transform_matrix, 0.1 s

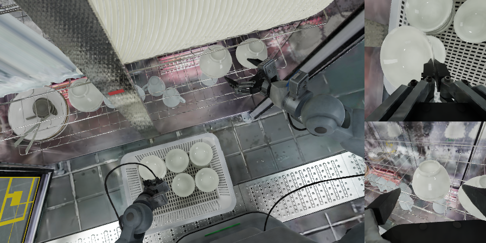R 565 -177 591, 80 35 -48, 37 -93 -6, 101. L 325 206 195, 37 -23 -90, -93 -16 -34, 3. Camera 296 95 1318, 21 -7 -98, -32 -95 0
right matrix: 0.473 0.366 0.802 0.565 0.126 -0.928 0.350 -0.177 0.872 -0.064 -0.485 0.591; gripper: 0.101
left matrix: 0.063 -0.928 0.367 0.325 -0.960 -0.156 -0.230 0.206 0.271 -0.338 -0.901 0.195; gripper: 0.003

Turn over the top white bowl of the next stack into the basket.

right matrix: 0.460 0.359 0.812 0.569 0.151 -0.933 0.327 -0.177 0.875 -0.028 -0.483 0.585
left matrix: 0.066 -0.927 0.369 0.326 -0.959 -0.160 -0.232 0.206 0.274 -0.338 -0.900 0.190; gripper: 0.000
